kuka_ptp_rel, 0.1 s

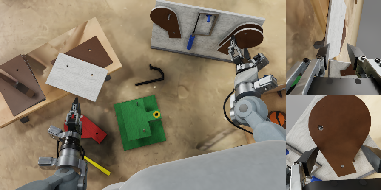R joints -84 61 17 91 76 23 14, 463 -387 186, 89 -25 -37, -44 -63 -64, 83. L joints 58 -32 49 -97 -159 -34 42, 367 226 170, 91 -18 -38, 37 -7 93, 35. Camera 112 45 1191, 22 -5 -97, -21 -98 0

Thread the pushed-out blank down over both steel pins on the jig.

R: PTP_REL {A1 1.22, A2 0.04, A3 -0.08, A4 -1.10, A5 0.25, A6 -0.51, A7 -0.18}
R: GRIP(42.0)
L: PTP_REL {A1 1.25, A2 -4.26, A3 -0.58, A4 7.43, A5 0.77, A6 3.50, A7 6.47}
L: GRIP(34.4)
